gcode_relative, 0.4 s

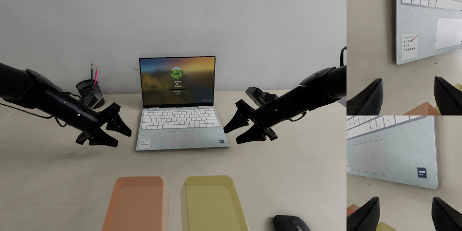R 400 -173 67, 4 66 -75, -9 -74 -66, 53. L 383 156 74, 10 -64 -76, 8 -76 65, 54. Camera 96 1 392, 77 1 -64, 0 -100 -1

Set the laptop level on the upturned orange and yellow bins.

T1 G91 G1 X57.1 Y-7.3 Z-8.8 A0.0 B-3.5 C0.2 S37.1
T2 G91 G1 X54.8 Y-0.3 Z-8.8 A-0.4 B-3.2 C1.3 S37.3
